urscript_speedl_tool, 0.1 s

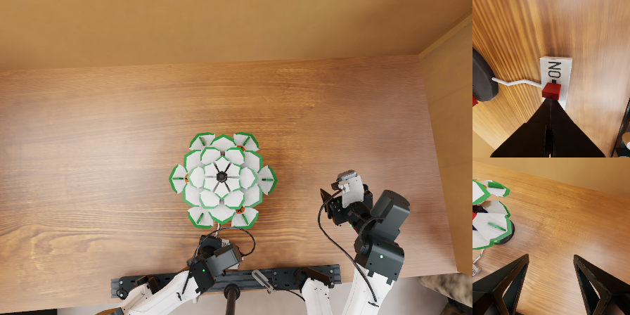R 275 863 24, -22 77 60, 94 0 34, 65. L -71 1085 -146, 2 97 26, -17 26 -95, 0. Camera 1115, 1 99 12, 100 -1 0

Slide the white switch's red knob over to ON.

speedl(in_tool([0.000, 0.000, 0.000, 0.00, 0.00, 0.00]), a=5) # right
rq_move(82) # right
speedl(in_tool([0.000, 0.000, 0.000, 0.01, -0.01, -0.03]), a=5) # left
rq_move(255) # left
